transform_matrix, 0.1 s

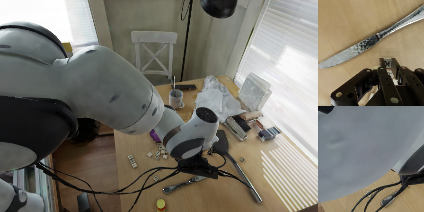R 606 -137 32, -2 1 -100, -76 65 2, 17. Camera 325 -344 723, 37 61 -70, 86 -51 1
matrix: -0.647 -0.762 -0.018 0.606 -0.762 0.647 0.012 -0.137 0.003 0.022 -1.000 0.032; gripper: 0.017

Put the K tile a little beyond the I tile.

matrix: -0.763 -0.646 -0.002 0.570 -0.646 0.763 0.004 -0.119 -0.001 0.005 -1.000 0.043; gripper: 0.000
